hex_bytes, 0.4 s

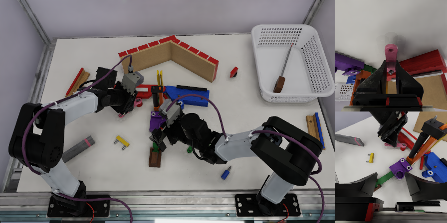R -57 858 427, -77 32 55, 59 3 81, 89. L -172 893 538, 46 77 45, -71 1 71, 18. Camera 929, -3 87 50, 100 3 0

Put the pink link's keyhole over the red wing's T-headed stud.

8008008008008008000008117B27F76BD80D66FFFF
